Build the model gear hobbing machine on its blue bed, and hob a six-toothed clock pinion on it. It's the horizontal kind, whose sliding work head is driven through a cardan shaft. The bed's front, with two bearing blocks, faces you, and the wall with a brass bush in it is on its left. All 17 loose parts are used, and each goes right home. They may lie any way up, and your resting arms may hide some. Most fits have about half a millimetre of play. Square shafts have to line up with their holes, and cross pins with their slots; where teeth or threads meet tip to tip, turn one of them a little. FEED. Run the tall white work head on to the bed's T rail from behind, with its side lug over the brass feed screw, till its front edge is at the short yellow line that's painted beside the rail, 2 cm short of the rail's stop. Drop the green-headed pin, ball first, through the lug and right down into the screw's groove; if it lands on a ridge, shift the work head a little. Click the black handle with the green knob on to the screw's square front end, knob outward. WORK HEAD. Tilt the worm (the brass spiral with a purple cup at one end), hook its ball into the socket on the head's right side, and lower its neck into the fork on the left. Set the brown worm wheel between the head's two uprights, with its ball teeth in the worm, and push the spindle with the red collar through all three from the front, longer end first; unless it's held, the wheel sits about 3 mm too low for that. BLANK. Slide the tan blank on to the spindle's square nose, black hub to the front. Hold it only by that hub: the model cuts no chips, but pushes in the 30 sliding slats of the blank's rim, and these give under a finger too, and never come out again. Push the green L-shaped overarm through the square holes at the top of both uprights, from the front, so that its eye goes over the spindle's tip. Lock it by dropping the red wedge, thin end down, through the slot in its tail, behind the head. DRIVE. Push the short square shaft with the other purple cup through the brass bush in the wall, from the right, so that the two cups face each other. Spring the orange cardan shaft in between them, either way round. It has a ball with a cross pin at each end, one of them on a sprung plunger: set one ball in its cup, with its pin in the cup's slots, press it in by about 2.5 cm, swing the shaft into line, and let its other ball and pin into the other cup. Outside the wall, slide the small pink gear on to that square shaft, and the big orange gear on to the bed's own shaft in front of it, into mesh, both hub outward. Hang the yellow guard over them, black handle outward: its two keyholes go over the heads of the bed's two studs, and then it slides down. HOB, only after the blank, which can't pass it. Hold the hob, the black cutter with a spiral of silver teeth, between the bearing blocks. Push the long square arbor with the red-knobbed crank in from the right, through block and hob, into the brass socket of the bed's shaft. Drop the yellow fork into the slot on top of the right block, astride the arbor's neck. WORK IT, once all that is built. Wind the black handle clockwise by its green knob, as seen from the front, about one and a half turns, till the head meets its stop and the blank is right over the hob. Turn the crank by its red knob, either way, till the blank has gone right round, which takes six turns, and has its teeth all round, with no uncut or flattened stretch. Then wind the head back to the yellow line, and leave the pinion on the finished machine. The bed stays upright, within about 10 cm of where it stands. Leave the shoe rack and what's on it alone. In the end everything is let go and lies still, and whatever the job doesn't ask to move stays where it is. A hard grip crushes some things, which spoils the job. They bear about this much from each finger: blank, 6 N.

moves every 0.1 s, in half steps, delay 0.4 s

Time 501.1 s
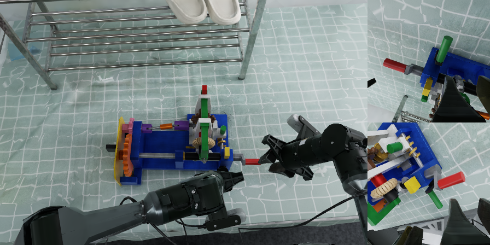C565 R550690309459591509573539444028 L519692298517592536404524486032

R507490520503542526500 L506498494
R507490520503544528500 L502498496
R509494517503542528500 L498498498
R511496517503542526500 L496498500
R511496517503540524500 L494498502
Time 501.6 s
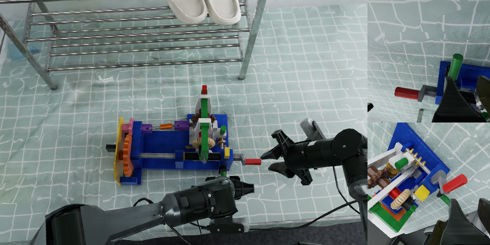C565 R550690310450585516552544427028 L524698297517593534401517502032

R513496517503540524500 L492498502500498502500
R511494517505530516500 L492498502
R513492517505532518500 L492500502
R515492517505536520500 L492498502
R513492517505528516500 L492498502
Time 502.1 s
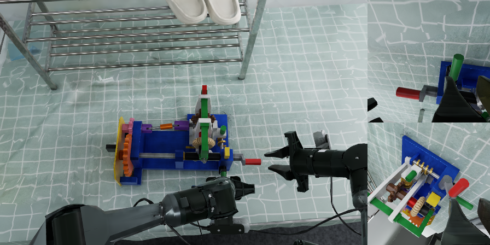C565 R552691311442577528522547414028 L524698296517593534402517503032

R507490514508518508500 L494500502
R505488512508510502500 L494498502
R503490510508506500500 L496498502
R505490510506506500500 L496500500
R505490510506504500500
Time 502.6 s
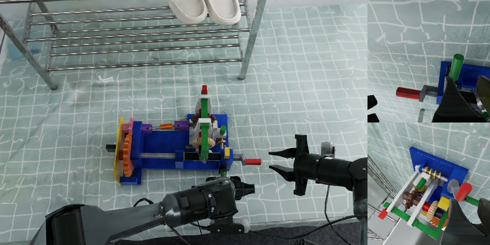C565 R554692312439570538499547412028 L524698296517593534402517503032

R504492508506504498500
R502494506
R502496504
hold
hold
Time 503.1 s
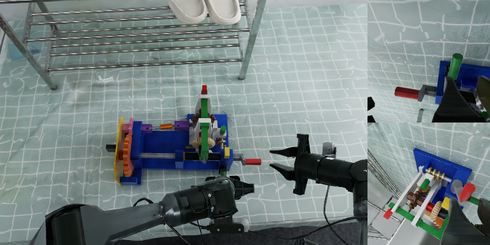C565 R555691313440569541496548413028 L524698297517593534401517503032

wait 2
L503518510
L505536518
L505532516500498500500
L509540517
L509542515
L511540513
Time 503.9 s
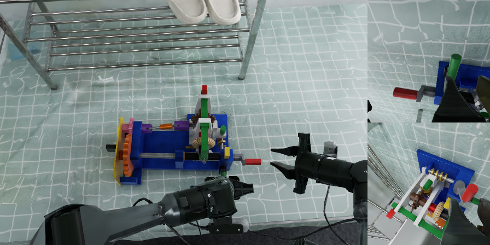C565 R555691314441568543495550413028 L523698297516593534401516502032

L511538513
L511532513
L509528513
L509528513
L509528513
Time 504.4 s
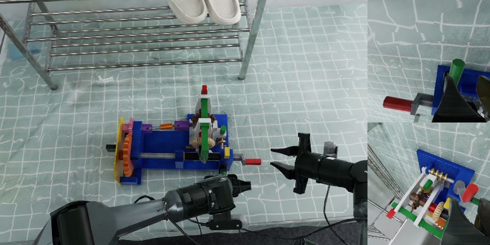C565 R555691314441568543495550413028 L523705299516593533401516500032

L507524510
L508518506
L506510502
L506508502
L506508502
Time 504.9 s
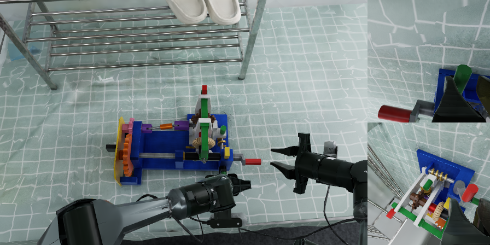C565 R555691314441568543495550413028 L524708301516593533401517500032

L506508502
L506508502
L506508502
L506506500
L504502500
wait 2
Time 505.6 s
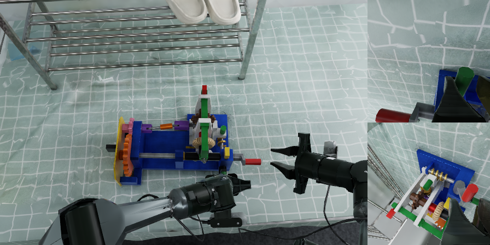C565 R555691314441568543495550413028 L525710301515593534401516500032

hold
L502498498500502500468
L502498498500502500468
L502498498500502500484
L502498500500502500486
L502498500500502500486
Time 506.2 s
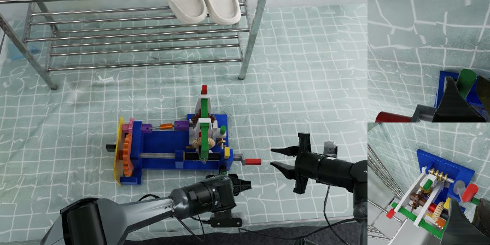C565 R555691314441568543495550413028 L525710301515593534401516501024

L500498500500502500486
L508500496500502498490
L516500493
L523500491498502494490
L527500489498502494490
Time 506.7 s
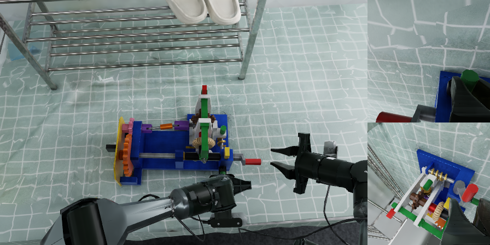C565 R555691314441568543495550413028 L525710301516593534401516501015

L529502488498502494490
L531500486498504492490
L529500484498504492490
L523506485496502496490
L519514485496500500490
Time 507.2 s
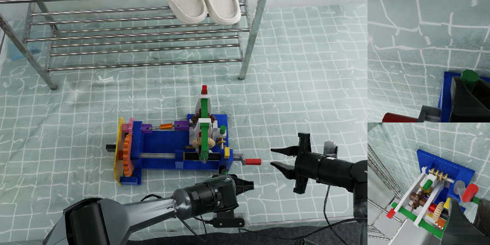C565 R555691314441568543495550414028 L527711301517593534401517502015

L515518485496500502490
L509518484
L503520488496498504490
L499524490496498506490
L496530494498496508490
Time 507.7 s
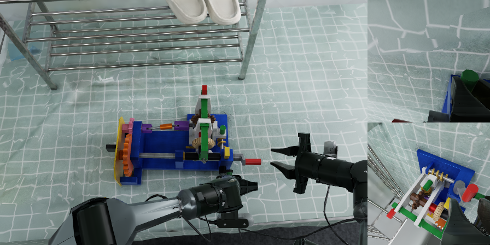C565 R555691314441568543495550414028 L530712301517593534402517503015

L492532496498496508490
L488534495498496508490
L484536497496494508490
L480540497495494510490
L478542499495494510490
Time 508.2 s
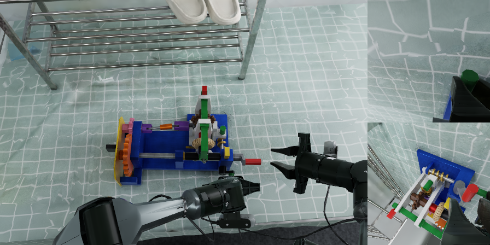C565 R555691314441568543495550414028 L531714301517593534401516503015

L472542501495492510490
L468542500495492510490
L464542502495492510490
L466536502495492510490
L462532504497492510490
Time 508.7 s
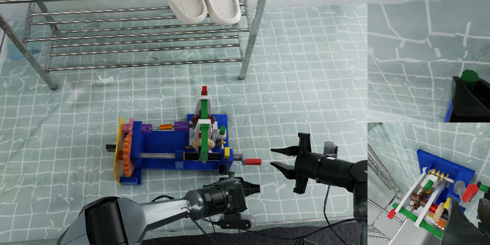C565 R555691314441568543495550414028 L531718301515593533401515504015

L458528506498490508490
L460524506498490508490
L460518506498492504490
L460514506500492504490
L460514506500494504490
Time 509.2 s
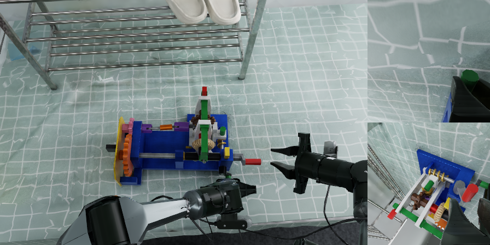C565 R555691314441568543495550414028 L529722301513593533401513503015

L458506506500494504490
L460500508500494502490
L462500506500494504490
L468492506500494502490
L470486508500496500490
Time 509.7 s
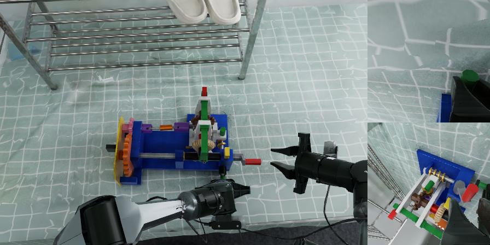C565 R555691314441568543495550414028 L526723301514593534401514503015

L472482508502498500490
L478476507500498498490
L482472503500498496490
L486468503500496494490
L490468503500496494490
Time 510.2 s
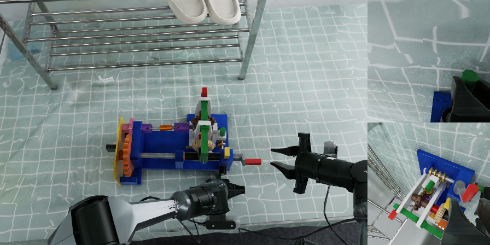C565 R555691314441568543495550414028 L523722302515593534401515503015

L494466504500496494490
L498462504502498494490
L500458502502498492490
L504456502502500492490
L506460502502500492490
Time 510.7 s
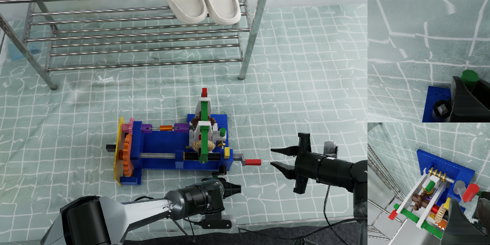C565 R555691314441568543495550414028 L520720302515593534401515502015

L512462501503502490490
L516458499503502490490
L520454499503502488490
L522452497503502488490
L526454495503504488490
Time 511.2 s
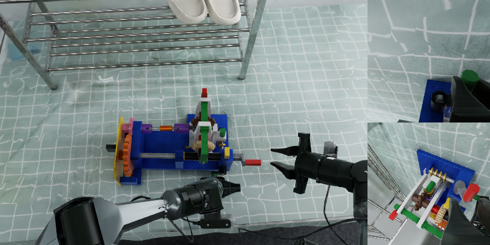C565 R555691314441568543495550414028 L519717301515593534401516502015

L532456494503504488490
L532462494501504488490
L534464492501504488490
L535470490500504492490
L531474490500502494490
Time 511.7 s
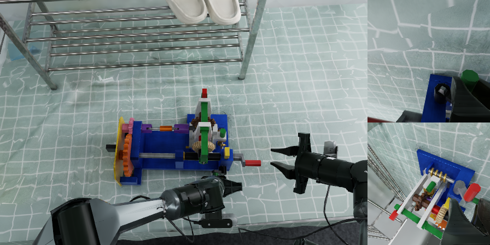C565 R555691314441568543495550414028 L520713301516592534401517502015

L531480488
L533486486498504496490
L531486486498504494490
L529494486496502496490
L527500483
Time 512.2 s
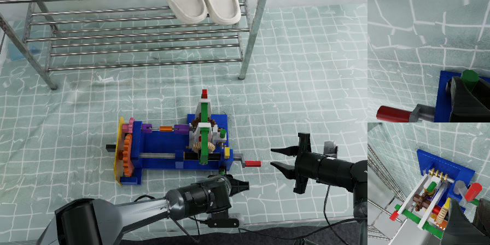C565 R555691314441568543495550414028 L524710301518592534402518503015

L527502483496500498490
L523510483
L519516485496500502490
L515520485496498502490
L513518485
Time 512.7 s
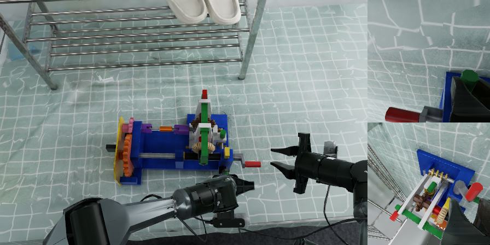C565 R555691314441568543495550414028 L528711301518592534402518503015

L505520488496498504490
L501524490496498506490
L496528494498498508490
L492530496498496508490
L488534495498496508490
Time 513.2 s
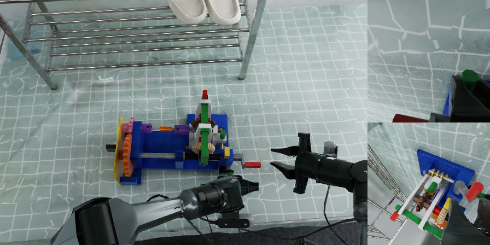C565 R555691314441568543495550414028 L530713301517593534402517503015

L484536495496496508490
L482540497496494508490
L478544497495494510490
L474546499495494510490
L468546500495494510490
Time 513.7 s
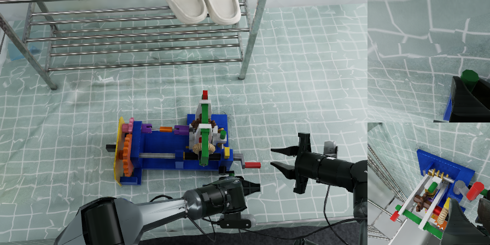C565 R555691314441568543495550414028 L531715301516593534401516503015

L464544502495492512490
L466538502495492512490
L462532504497492510490
L458530506498492508490
L460526506498492508490
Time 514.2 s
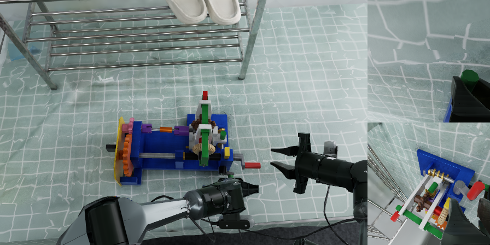C565 R555691314441568543495550414028 L531719301516593533401515504015

L462516506498492504490
L462514506500492502490
L464514506500492504490
L462506506500494504490
L460500506500494502490
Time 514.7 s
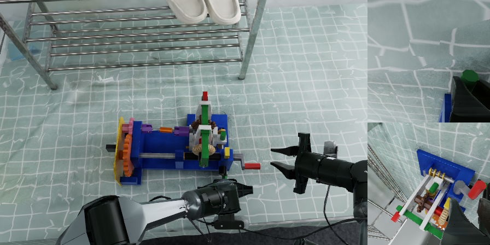C565 R555691314441568543495550414028 L527722301513593533401512503015

L462500506500494502490
L466494506
L470486504500496500490
L472486505
L478480505500498498490
